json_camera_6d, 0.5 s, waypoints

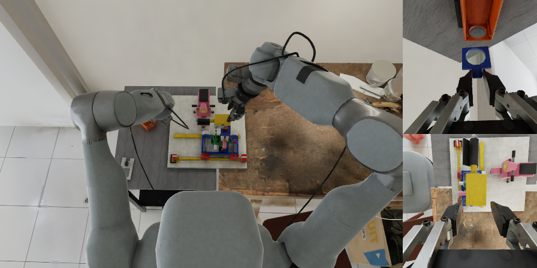R 95 -67 1022, -22 36 91, 4 -92 38, 45. L -279 -133 1278, -48 -15 87, -67 69 -25, 15. Camera 1229, -1 -40 -91
{"right": {"position": [0.095, -0.067, 1.022], "rotation": [-0.975, -0.121, -0.187, 0.042, -0.925, 0.378], "gripper": 0.045}, "left": {"position": [-0.279, -0.133, 1.278], "rotation": [0.563, 0.705, 0.432, -0.674, 0.694, -0.254], "gripper": 0.015}}

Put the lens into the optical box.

{"right": {"position": [0.095, -0.067, 1.023], "rotation": [-0.975, -0.122, -0.186, 0.043, -0.924, 0.379], "gripper": 0.045}, "left": {"position": [-0.282, -0.124, 1.288], "rotation": [0.518, 0.737, 0.434, -0.699, 0.657, -0.282], "gripper": 0.000}}
